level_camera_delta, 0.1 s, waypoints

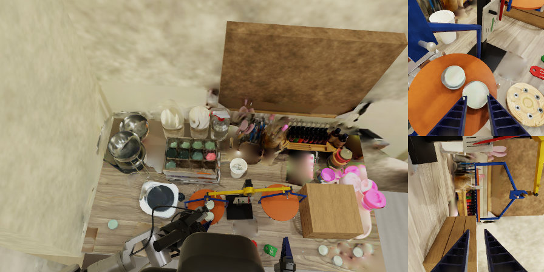R 330 1174 201, 5 0 100, 0 -100 0, 24. L 46 1194 287, 66 58 49, 60 0 -80, 31. Camera 1301, 2 88 48, 100 -2 0

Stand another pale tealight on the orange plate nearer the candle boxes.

R499500500500501500501 L501500500500500500515
